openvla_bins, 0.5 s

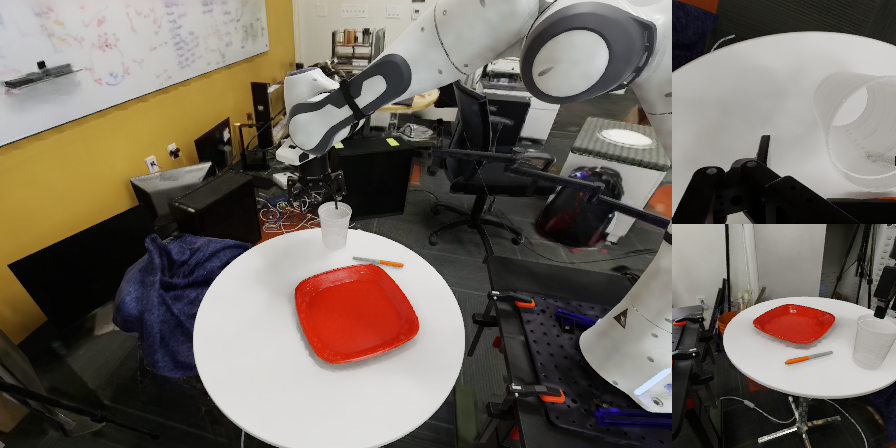R -45 -38 877, 8 80 59, 99 -12 3, 87. Camera 601, 1 -81 -58

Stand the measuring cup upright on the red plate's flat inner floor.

127 136 138 128 128 128 128
